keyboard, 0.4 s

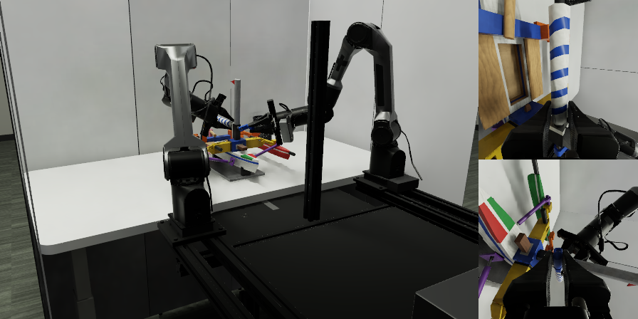R 41 290 1282, -97 23 5, -23 -97 -11, 10. L -33 295 1355, 76 51 42, 45 -86 24, 18. Camera 453, 0 29 96, 100 1 0

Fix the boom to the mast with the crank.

R> a5 w8 x10 L> x18
